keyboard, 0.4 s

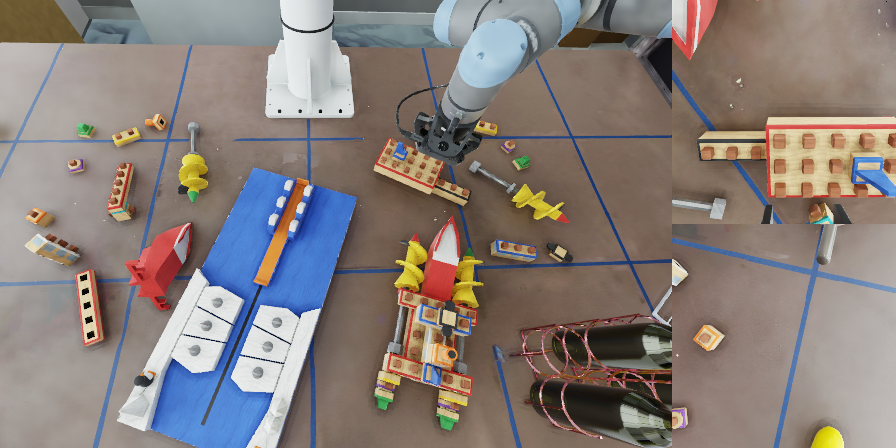R -819 494 365, -6 100 4, -96 -5 -27, 88. L 264 566 462, 11 97 23, -90 0 45, 53. Camera 705, 4 91 42, 100 -5 0

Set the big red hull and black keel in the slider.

L> f13 s6
